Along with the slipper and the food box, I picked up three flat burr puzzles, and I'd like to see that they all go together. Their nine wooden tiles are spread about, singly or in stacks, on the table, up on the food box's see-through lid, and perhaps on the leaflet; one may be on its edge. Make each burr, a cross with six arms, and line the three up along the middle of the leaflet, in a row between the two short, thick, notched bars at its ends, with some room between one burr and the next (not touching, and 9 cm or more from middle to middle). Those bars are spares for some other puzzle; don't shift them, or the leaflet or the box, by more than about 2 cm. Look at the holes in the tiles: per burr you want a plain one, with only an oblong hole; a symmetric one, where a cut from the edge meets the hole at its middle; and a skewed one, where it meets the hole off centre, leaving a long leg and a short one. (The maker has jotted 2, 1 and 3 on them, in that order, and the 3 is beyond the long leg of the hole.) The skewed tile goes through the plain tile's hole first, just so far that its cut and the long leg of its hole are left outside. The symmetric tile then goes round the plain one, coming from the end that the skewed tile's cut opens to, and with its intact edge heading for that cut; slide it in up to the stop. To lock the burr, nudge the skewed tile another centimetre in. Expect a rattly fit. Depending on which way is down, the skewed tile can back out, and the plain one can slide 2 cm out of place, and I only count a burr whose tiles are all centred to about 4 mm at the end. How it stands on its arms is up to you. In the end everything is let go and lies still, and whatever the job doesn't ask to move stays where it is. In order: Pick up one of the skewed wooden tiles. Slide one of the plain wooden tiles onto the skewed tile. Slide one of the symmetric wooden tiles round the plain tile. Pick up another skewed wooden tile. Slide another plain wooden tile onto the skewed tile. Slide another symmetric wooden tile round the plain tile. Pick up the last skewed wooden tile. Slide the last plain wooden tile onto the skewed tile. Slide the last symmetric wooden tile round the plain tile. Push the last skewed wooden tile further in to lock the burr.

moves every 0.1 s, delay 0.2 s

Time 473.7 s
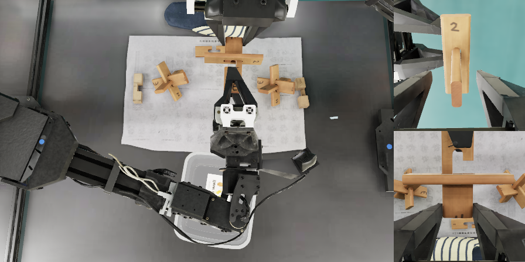C577 R514630314499593463400501505027 L513631299503499600501600501041

R502496499500505500490 L492505475485500501500
R504492498500509500490 L487506479481500501500
R518486495499515500490 L481503488479500500500
R529483492499519500490 L478498495478501499500
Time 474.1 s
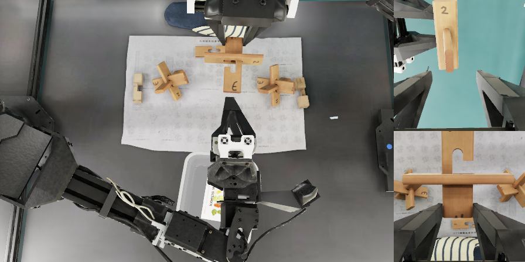C577 R514630313498593463400501508027 L512633288503511599499599489041

R524487494500514500490 L482496501485500499500
R525491492500513500490 L484501508487500500500
R530496488499514499490 L484503515486500500500
R532494488499515499490 L483503519485500500500
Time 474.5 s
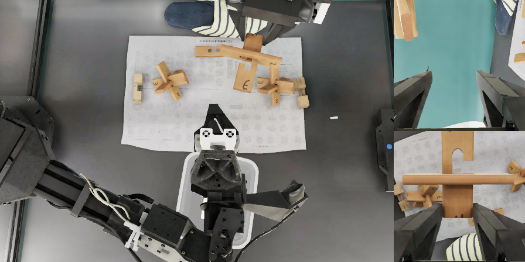C577 R522624311491593464403501526027 L506634285503532595499595468041

R533497487499516499490 L483504525484499500500
R534500484499516499490 L483506529484499500500
R531502485499515499490 L486507528485500501500
R528505483500516499490 L488508532484500501500
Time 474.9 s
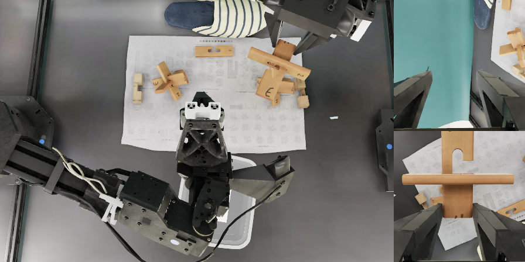C577 R534621306484593466410501543027 L501635291502549587499587451041

R525509481499517498490 L489511535483500501500
R519510482499514498490 L491510532486500501500
R511512480499513499490 L494513534486500500500
R506515479499514498490 L497515533485500500500
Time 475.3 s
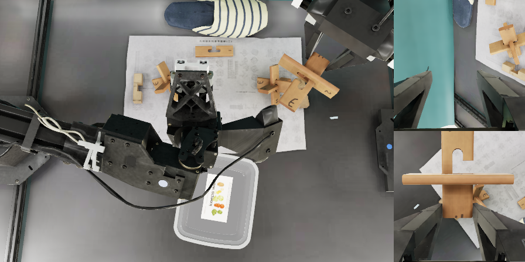C577 R544620300477593470421500561027 L497638302501565576499576435041

R504516480499513498490 L498515533485500501500
R498518481499513498490 L501517535485500501500
R491519481499514498490 L503519534484500500500
R488521480499514498490 L505519533484500499500
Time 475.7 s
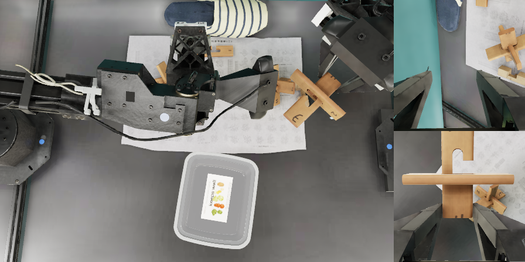C577 R548622293472592474433500574027 L497643313500577564499564423041

R483522481500513498490 L509523532485500499500
R477523483500513498490 L512527531485500500500
R474524483500514498490 L514531529485500501500
R469526484500514497490 L514533528485500500500
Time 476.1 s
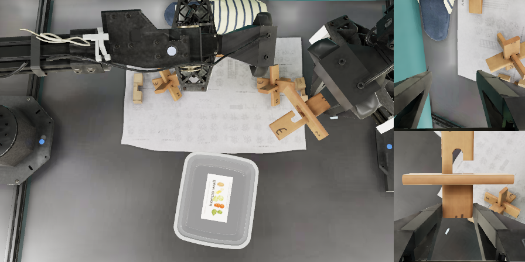C577 R544627286467592480448500585027 L498649325500587549499549413041

R467527485500514497490 L515535525485500500500
R465527487500513497490 L515537523485500500500
R465523489500514498490 L515539519485500500500
R463518490501514499490 L514539517485499499500
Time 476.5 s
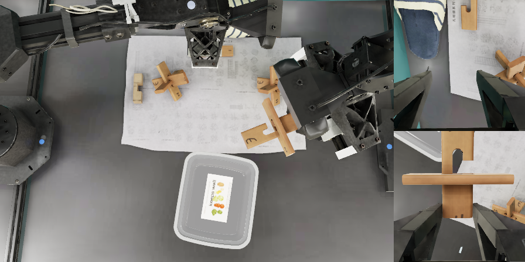C577 R534634280464592486467502594027 L503661335499595531499531405041

R463516491501514499490 L513541515486499499500
R470512493501510499490 L511540511487500499500
R478509496501507499490 L508538508488500499500
R483506498501506500490 L507533504490500499500
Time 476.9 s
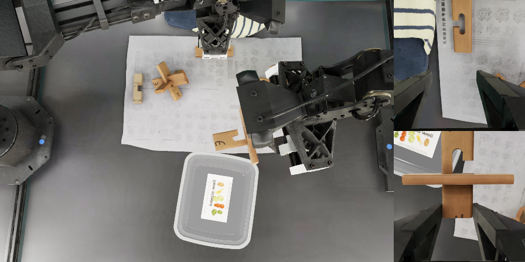C577 R525638278463593491482502598027 L507672340498598518500518402041

R486506498501505500490 L507527503492500499500
R488506497501503500490 L506520502494501499500
R490506497 L504516501495501499500
R492505498 L503514501496500498500
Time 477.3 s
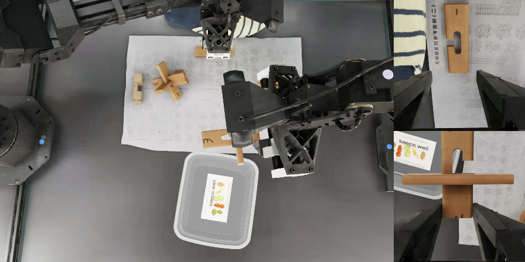C577 R522638278463593494490502599027 L508683341498600508501508400041

R493504498 L503513500496500498500
R493504498 L502512501496500499500
R493504498 L500514500496500500500
R495504499 L501512500496500499500
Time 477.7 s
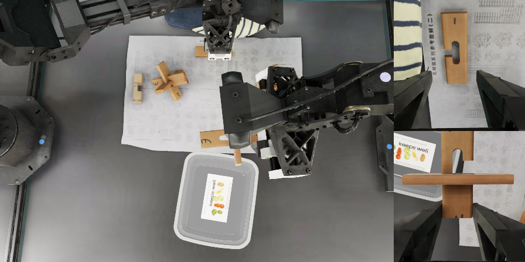C577 R521639277462593495491502600027 L509687341498600504501504400041

R497502499 L501511501496500499500
R499502500 L501509500497501499500
L502505500
L502504500
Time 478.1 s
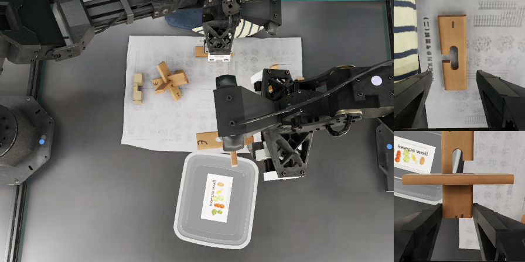C577 R520640277463593495491501600027 L509690341498600501501501400041

L501503500
L502502500
L502502499
L501502500
hold
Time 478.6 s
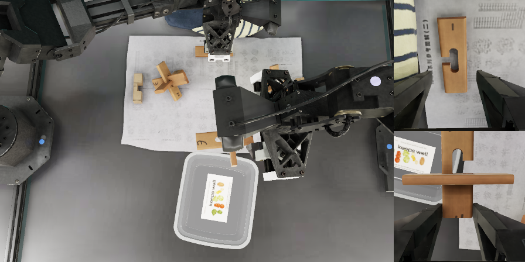C577 R520640277463593495491501600027 L509690341498600500500500400041

hold
hold
hold
hold
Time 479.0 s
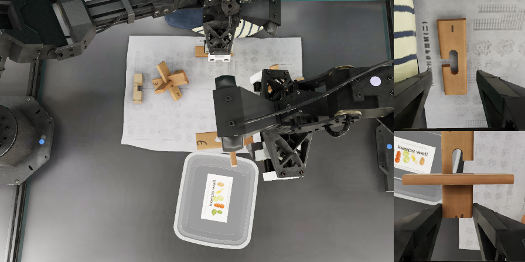C577 R519640277463593495491501600027 L509691341499600500500500400041

hold
L498502500
L495504500
L494507499
L492506500
L493503500
L492502500500499500500
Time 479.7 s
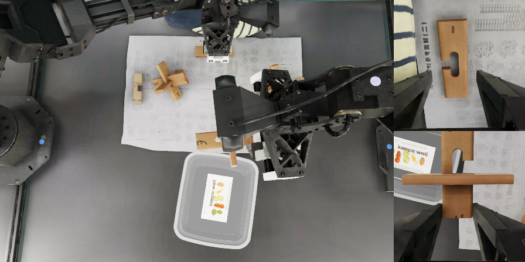C577 R519640277463593495491501600027 L509693342499600500500500400041

L492501501
L491501502
L490502503
L490502504
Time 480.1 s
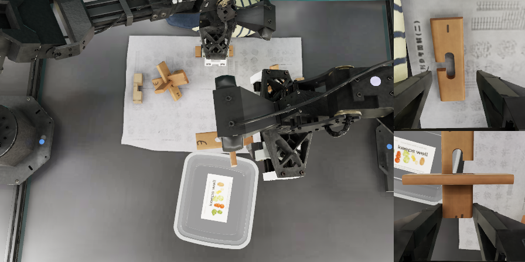C577 R519640277463593495491501600027 L507695340499600499500499400041

L490502505
L489503505
L489506505
L488507505
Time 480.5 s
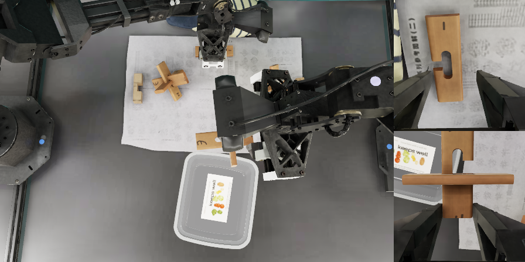C577 R519640277463593495491501600027 L506697340500600499499499400041

L488506507501497501500
L500500500500500500500
L500500500
hold
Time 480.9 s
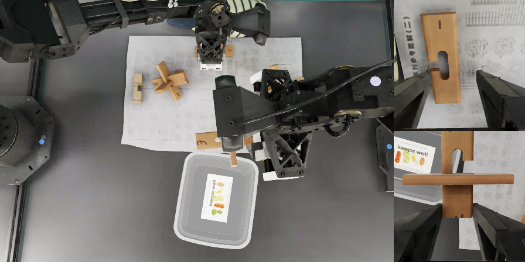C577 R519640277463593495491501600027 L506697339501600499499499400041

hold
hold
L499497501
L499495500
L499493500
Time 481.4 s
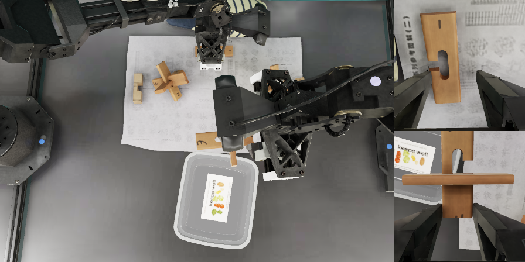C577 R519640277463593495491501600027 L506697339500600499499499400041

L500490501
L501491501
L499493502
L497495504501499499500
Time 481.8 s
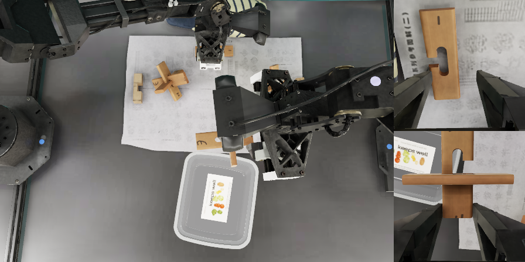C577 R519640277463593495491501600027 L505697339499600499499499400041

L495497505501498499500
L493498505
L491499507501497500500
L491499508501497501500
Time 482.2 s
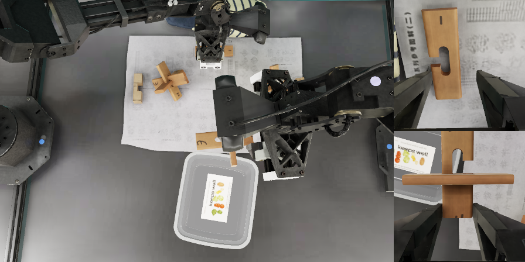C577 R519640277463593495491501600027 L505697339500600499499499400041

L491501508501497501500
L492503508
L492506508
L491509508
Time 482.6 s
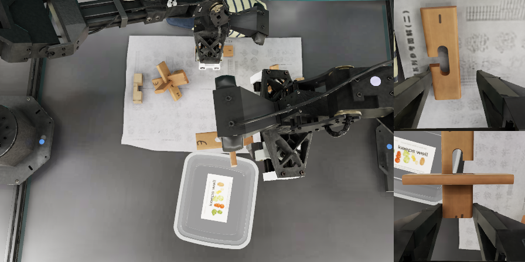C577 R519640277463593495491501600027 L505697339500600499499499400041

L500500500500500500500
hold
hold
hold
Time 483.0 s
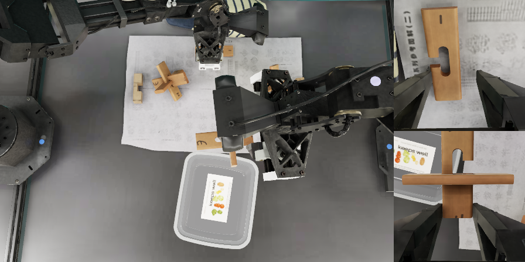C577 R519640277463593495491501600027 L505697340500600499499499400041

hold
L499498501
L500494501
L500493501
L500490501
L500492501
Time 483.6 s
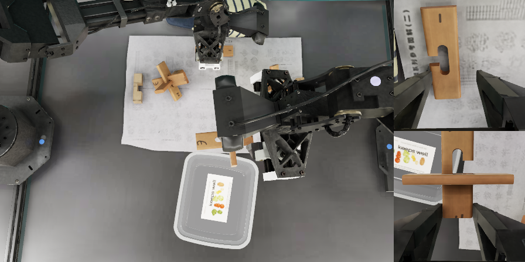C577 R519640277463593495491501600027 L505697339500600499499499400041

L499494502
L498496504501498499500
L497498506
L495500506501498500500
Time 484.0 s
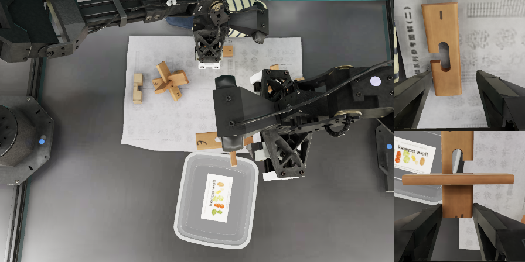C577 R519640277463593495491501600027 L504697340499600499500499400041

L495499506
L495502506
L495505506
L495508506
L494510506
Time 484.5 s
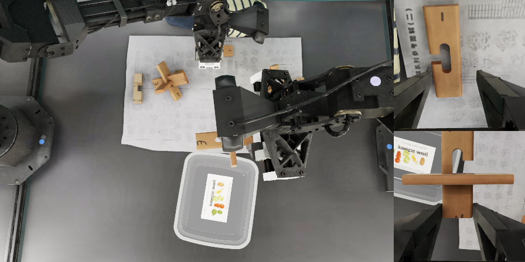C577 R519640277463593495491501600027 L505697340499600499500499400041

L493510505
L493509505
L500500500500500500500
hold
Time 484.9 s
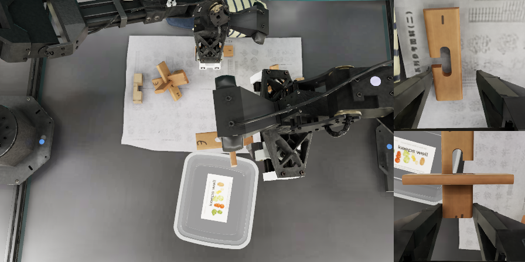C577 R519640277463593495491501600027 L505697340501600500500500400040

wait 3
L499497502
L499494502
L499493502
L500490502
L501491502
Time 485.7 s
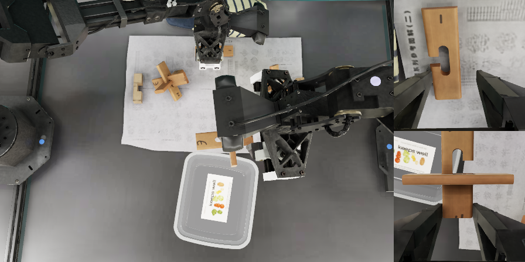C577 R519640277463593495491501600027 L505697340500600500500500400041

L500493503
L498496504501499499500
L496498505501498499500
L494500506
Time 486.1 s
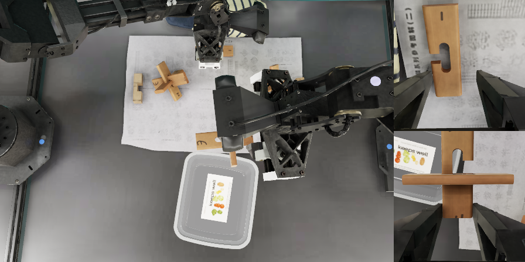C577 R519640277463593495491501600027 L504697340499600499500499400041

L494501505
L495504505
L494507505
L494509504
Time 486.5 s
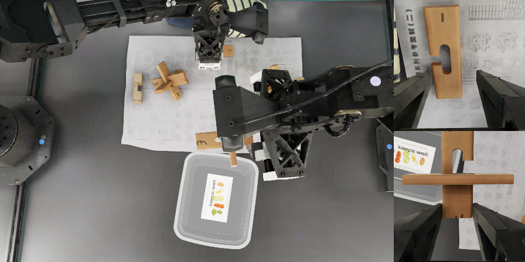C577 R519640277463593495491501600027 L505697340500600500500500400041

L494508504
L500500500500500500500
L500500500
hold
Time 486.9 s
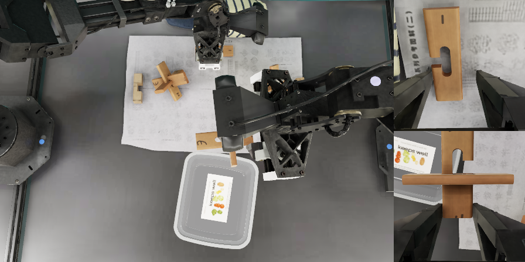C577 R519640277463593495491501600027 L505698340501600500500500400040

hold
hold
L500500501500500500460
L500500501500500500460
L500500499500500500473
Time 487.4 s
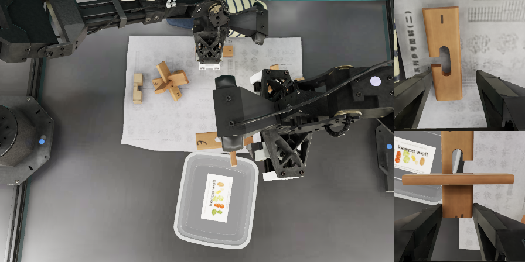C577 R519640277463593495491501600027 L505698340501600500500500400034

L502501496500501500493
L502500495
L502500496
L502500497
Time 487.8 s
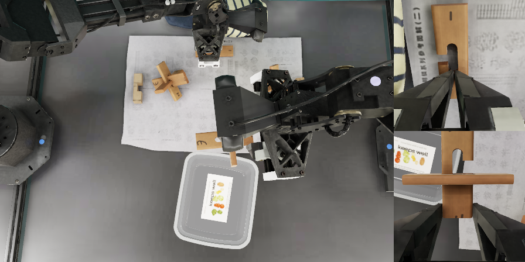C577 R519640277463593495491501600027 L505698341501600501500501400000

L502500497
L501500497
L501500498
hold
hold
hold
L499501498
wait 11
L499496501500500500540
L499491500500500500540
L496492502499499501530
L495491505500499500510
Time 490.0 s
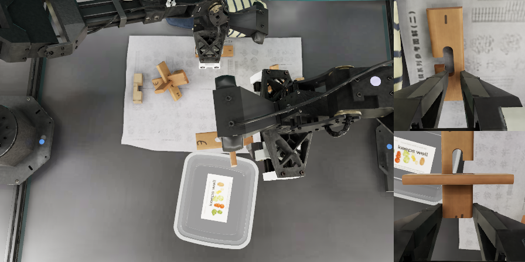C577 R519640277463593495491501600027 L505698340501600501500501400020

L494491508500498500500
L494492510
L494493510
L495493509
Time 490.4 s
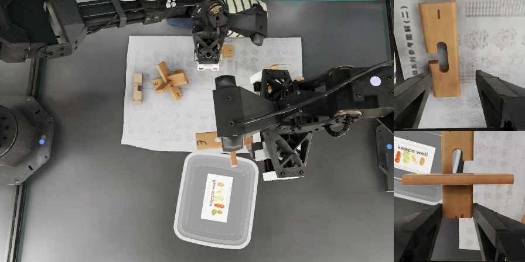C577 R519640277463593495491501600027 L503697339499600499500499400039

L497492510
L497492510
L498492509
L498492509
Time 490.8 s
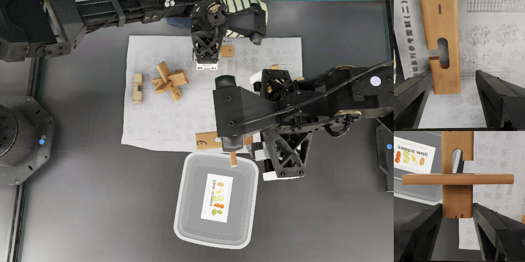C577 R519640277463593495491501600027 L503697340498600499500499400039

L498493508
L499494507
L499497506
L499499504
L499499503
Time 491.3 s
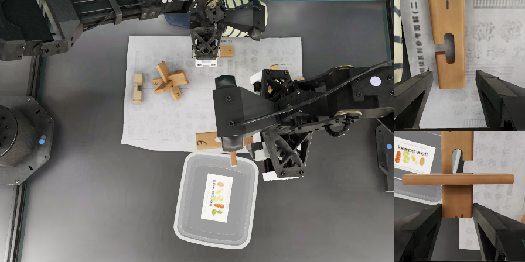C577 R519640277463593495491501600027 L502696341499600499501499400039

L499499503
L499501501
hold
hold
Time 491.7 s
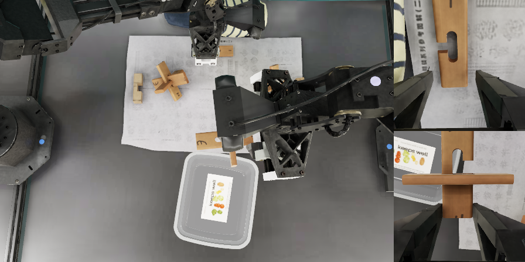C577 R519640277463593495491501600027 L502696341500600500501500400039

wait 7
L497499501502500496500
L494499501504500492500
L493500501504500491500
L494500499504500491500
L496502495504501491500
L498502490503503490500
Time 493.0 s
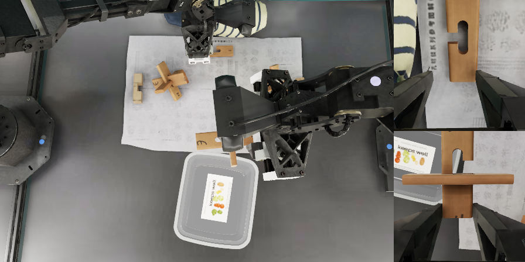C577 R519640277463593495491501600027 L499696345509599505503505400039

L500502490502503493500
L503500491500501497500
L504500491
L504500490
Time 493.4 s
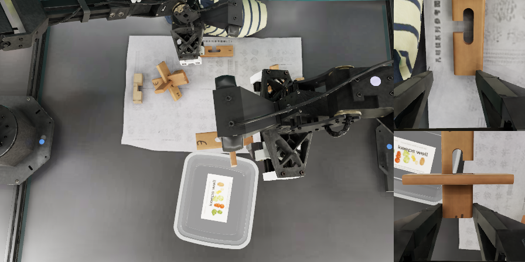C577 R519640277463593495491501600027 L498696345518598509503509400039

L504501490
L504501490
L504500491
L503500492
L502501495
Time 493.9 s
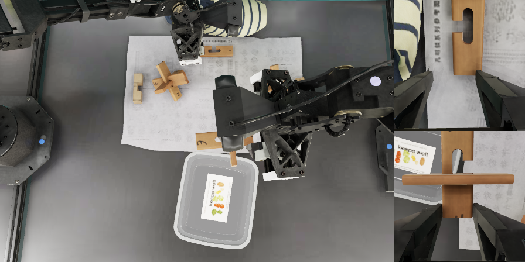C577 R519640277463593495491501600027 L498696344518598508503508400039

L501500498
hold
hold
hold
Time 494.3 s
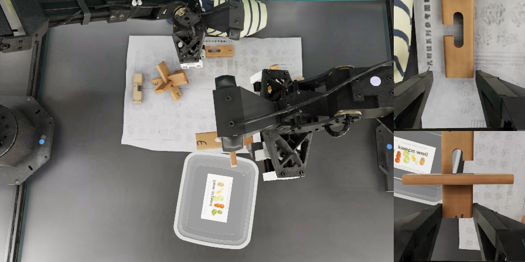C577 R519640277463593495491501600027 L499696342518598508502507400039

hold
L500501498
L502501495500501500500
L501504495
L501505497
L500506500
L500508501
L499509501
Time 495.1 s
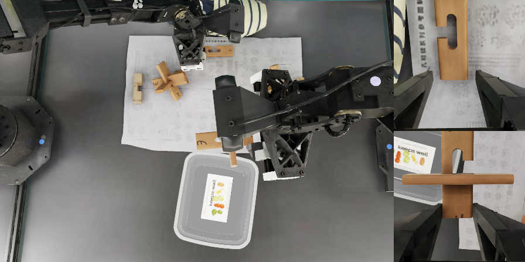C577 R519640277463593495491501600027 L499697341518598508502508400039

L499509501
L499509501
L498509500
L498509499
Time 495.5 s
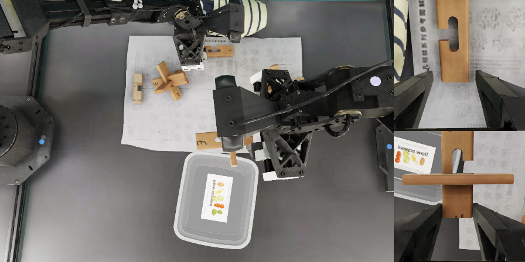C577 R519640277463593495491501600027 L500697342519598508502508400039

L498509500
L498509499
L499507500
L499505500
hold
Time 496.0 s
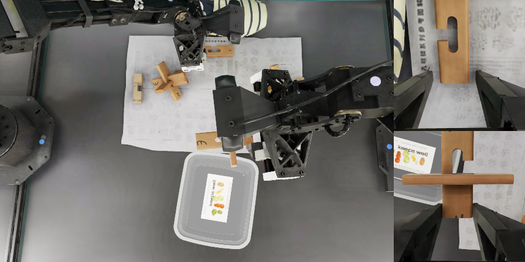C577 R519640277463593495491501600027 L499698341518598508502508400039

hold
hold
hold
hold
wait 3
